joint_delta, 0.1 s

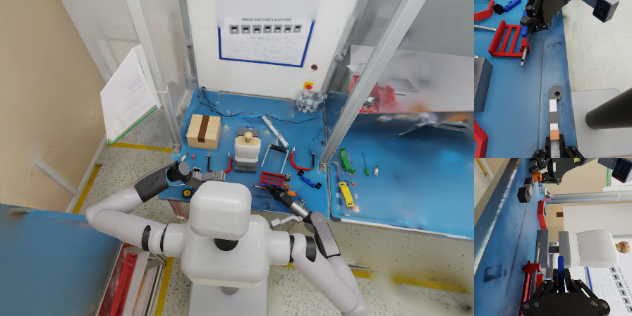R joints -41 44 10 -117 -57 -38 -15, 334 -152 70, 63 77 -3, 7 -2 100, 10. L joints -38 64 55 -124 -25 38 -54, 294 74 20, -1 -59 -81, -100 4 -2, 14. Camera -199 -34 1173, 52 3 -85, 7 -100 1

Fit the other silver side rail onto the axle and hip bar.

R500500500500500500500490 L484504487488487520486486
